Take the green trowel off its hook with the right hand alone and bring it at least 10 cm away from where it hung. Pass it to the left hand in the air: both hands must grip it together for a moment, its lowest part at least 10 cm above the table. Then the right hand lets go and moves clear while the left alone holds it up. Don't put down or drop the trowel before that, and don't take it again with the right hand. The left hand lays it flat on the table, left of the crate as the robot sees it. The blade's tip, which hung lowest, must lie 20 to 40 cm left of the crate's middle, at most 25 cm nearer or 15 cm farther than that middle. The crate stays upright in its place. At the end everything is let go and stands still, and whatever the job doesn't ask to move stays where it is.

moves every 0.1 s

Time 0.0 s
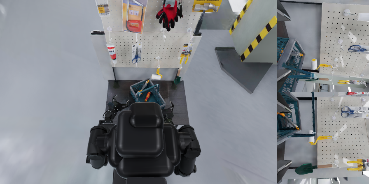C562 R557811399481489597598502520106e576784271 L480813410551498586586490449107e447785283

R504494506
R509487512499501500500
R519473523496507500460e521498503
R526465531494512500460e524499505
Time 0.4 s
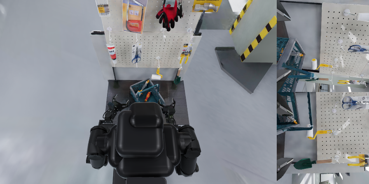C562 R563806406488495599599503512089e580784272 L480813410551498586586490449107e447785283

R526455536493513499461
R530452540491516499481
R535448542492517500493e512506536
R536449544493517500500e515506551
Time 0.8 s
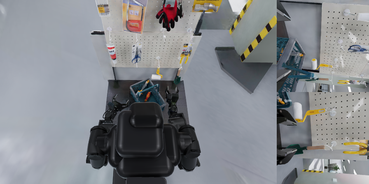C562 R577791422512511599599503488060e583785282 L480813410551498586586490449107e447785283

R531457544494514498500
R527463543495512499500
R519477534498507501500e510497545
R511486525500503501500e518494531
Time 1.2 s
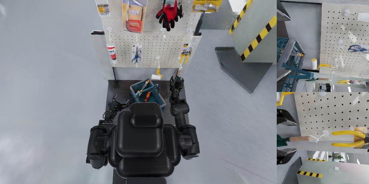C562 R586780436525517595597501474060e586786300 L480813410551498586586490449107e447785283

R506498512
R501499505
hold
hold
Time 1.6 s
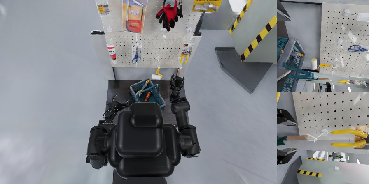C562 R587780438526518595596500474060e588785304 L480813410551498586586490449107e447785283

hold
R503501510500500500482
R506502520501500500482
R509502528501500500487
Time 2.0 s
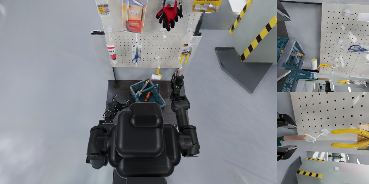C562 R588781443526517595597501474044e589784308 L480813410551498586586490449107e447785283

R510503531e512491529
R509501528e514490526
R508501523
R504501513500501499465
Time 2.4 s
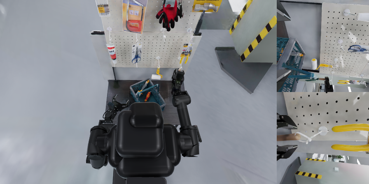C562 R591782453526517595596500474037e592781316 L480813410551498586586490449107e447785283

R501500505500501499465
R499499501500500500476e506498502
R500501500500500500490e507498500
R501500500500500500490
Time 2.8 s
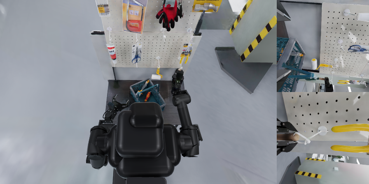C562 R591782454526517595596500473018e593780317 L480813410551498586586490449107e447785283

R500501500500500500490
hold
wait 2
R501496496
R501492492
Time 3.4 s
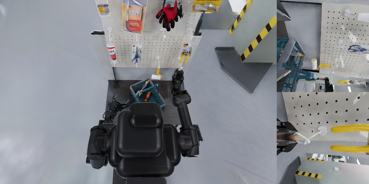C562 R591781453526517595596500473018e593781317 L480813410551498586586490449107e447785284

R501489488 Le484498503
R502489486 Le478497504
R501492481
R500495477500499500490e513500480
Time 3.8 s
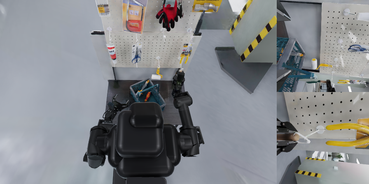C562 R591778447526517595596500474018e596781311 L480813410551498586585491449107e442784284

R493496468500493500490e521498469
R488494460500488499490 Le479496506
R480493457500480499490 Le477495507
R474490459500474499490
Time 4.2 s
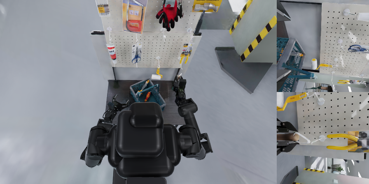C562 R584775432503517598600501496018e607778297 L480813410551498586585491449107e438783286

R472487462500472499490 L502493499500501499500
R469485466500472499490 L503486498
R466483469500472499490 L505476494502508498500e474492502
R464482472500472499490 L506470492503514497500e469490507
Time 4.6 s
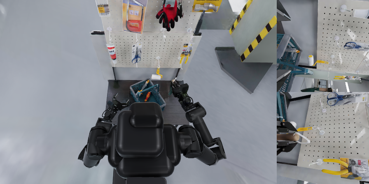C562 R570769418463517591593501537018e620768289 L482806409558495581581489442107e434782286

R463481475501472499490 L508466491504520496500
R462480477501472499490 L510463491505523495500
R461480478501472500490 L509464492505524495460
R460478480501472500490 L509463492505524495460
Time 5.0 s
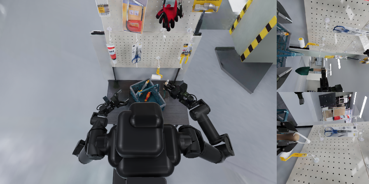C562 R553762408429517569570501572018e628761293 L487791404581484556555489417090e426779292

R460480482501472499490 L510465492505523495461
R459479483501472499490 L510466491505523495481
R458479484501472500490 L512466491505523495494
R458478485501471500490 L512466492504523495500
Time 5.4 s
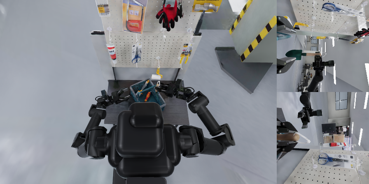C562 R536755399408518534535501594018e629757307 L492777398594474523522493403061e423777304

R456478486501471500490 L514466492504523495500
R454477487502472500490 L515467493505523495500
R456479489502479501490 L518470494504519495500
R458480490501486501490 L520473495502515496500
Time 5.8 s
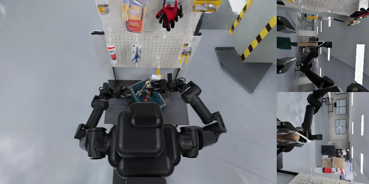C562 R519748393402517501502501600018e622758324 L499764394594466492491499400061e426775316

R470487492501493500490 L517483497501508498500
R481490495501497500490 L514490499
R492495498 L508497500
R497497499 L503501500
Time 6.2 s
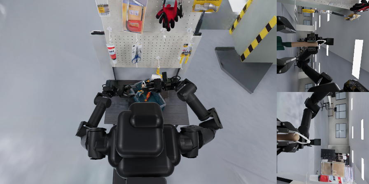C562 R513746392402518497497501600018e618759329 L504760393593465486486502401061e427774319

R499498499 L500503502
L500503502
L500503502
L500502501
L499502501
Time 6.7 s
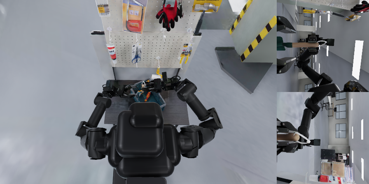C562 R513745391402518497497501600018e618759329 L504760393593465487486500401061e427774319

L499501501
hold
hold
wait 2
L504499495500496500500
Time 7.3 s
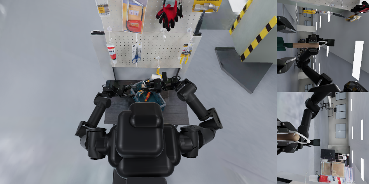C562 R513745391402517497497501600018e618759329 L504760393593466489488500401061e426774318

L508499490500492500500
L515498488500485500500
L521496492499479500500
L523494494499478500481
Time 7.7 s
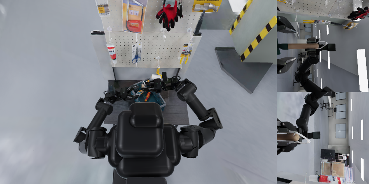C562 R513745391402517497497501600018e618759329 L511759392593466512513500401059e425777308

L521494498499479500481
L517493499500486499487
L514494499500492499500
L509497500500496499464
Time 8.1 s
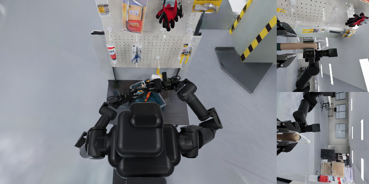C562 R513745391402517497497501600018e618759329 L517756393589466530531500405038e428779301

L504499498500499500465
L501500499500500500475
L500500499500500500491
L500500499500500500491
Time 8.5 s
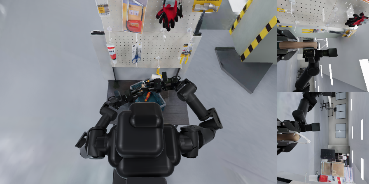C562 R513745391402517497497501600018e618759329 L517756393589466530532500405018e428780301

L500500499500500500491
hold
L500501500
L501500500
hold
R500501500500500500540
R501501500500500500540
R508500501500500500534
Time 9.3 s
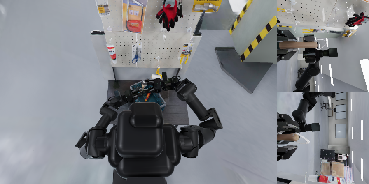C562 R513745391402517496496500600050e619758329 L517756393589466530532500405018e428780300

R514499501500500500514
R528496502 L493502500
R538494502 L486504501499500500490
R544494504 L472513504495497504490
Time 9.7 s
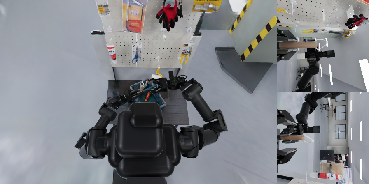C562 R524743391402517496496500600059e624755325 L514757393589467531532498405018e426779299

R545495503 L463520506492495507490
R536497503 L458529509486492512490
R527498503 L458535510481490516490
R513499501 L460538510479489518490
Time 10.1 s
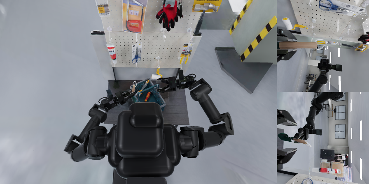C562 R536741392402517496496500600059e630751320 L498770396588491546544484412018e413772294

R505501501 L464540510479489518490
L467541511479489518490
L469542512479489518490
L472541513480489517490
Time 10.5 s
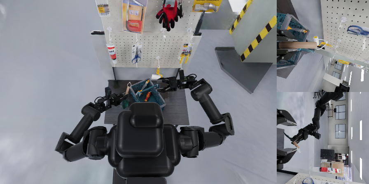C562 R537741392402517496496500600059e630751320 L486789400577530556564470429018e405765295

L473540514481489517490
L475542515480489517490
L477543516480489517490
L482542516480489517490
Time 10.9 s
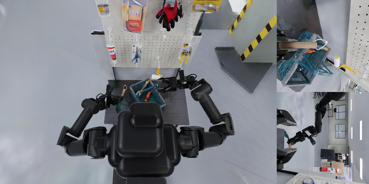C562 R537741392402517496497500600059e630751320 L475809404556564553581470451018e407765305

L484542516480489517490
L488542516480489516490
L489543516480489515490
L493548515481490514490
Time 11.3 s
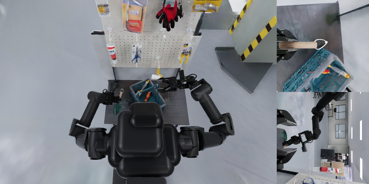C562 R537741392402517497497500600059e630751320 L468830408530588536594479473018e420769321

L493553515482490514490
L497555512489494508490
L500554511496498503490
L497545506
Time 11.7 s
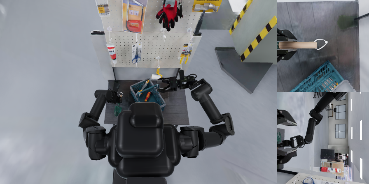C562 R537741392402517497497500600059e630751320 L467852413519595525597485482018e431769333

L499535502
L500519503
L500510501
L500503503
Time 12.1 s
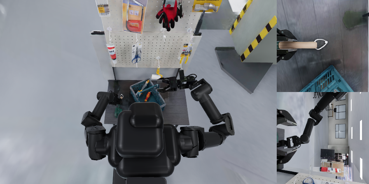C562 R537741392402517497497500600059e630751320 L467860413518595525597486482018e434769335

L500500502
L500499502
L499498503
L499498503
L499499502
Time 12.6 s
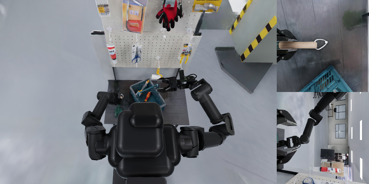C562 R537741392402517497497500600059e630751320 L467860413518595525597486482018e435768335

hold
hold
L500502500
L500504500
L500506500
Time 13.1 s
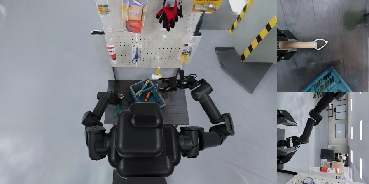C562 R537741392402517497497500600059e630751320 L467861413518595525597486482018e435768335

L500506501
L500505500
L501505500
L501505500
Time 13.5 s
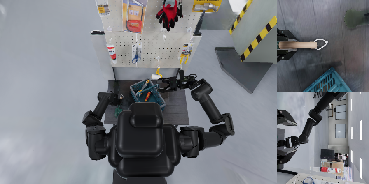C562 R537741392402517497497500600059e630751320 L467863414518595525597486482018e436768336

L500506500
L500500500
L500500500500500500490
hold
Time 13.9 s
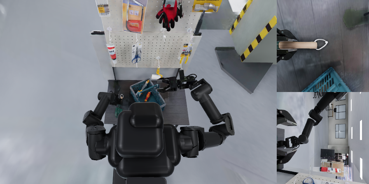C562 R537741392402517497497500600059e630751320 L467863414519595526597486482018e437768336

hold
hold
hold
L499501499500500500533
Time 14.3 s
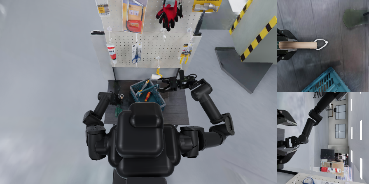C562 R537741392402517497497500600059e630751320 L467863414519595526597485482021e436768336

L499500499500500500533
L499494499500500500527
L499487499500500500509
L498474498
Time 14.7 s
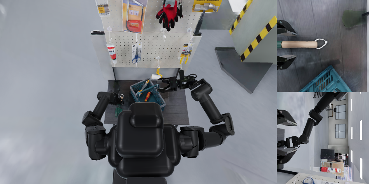C562 R537741392402517497497500600059e630751320 L467859414519595526597485482050e435768335

L496465496
L494460494
L493460491
L494470492
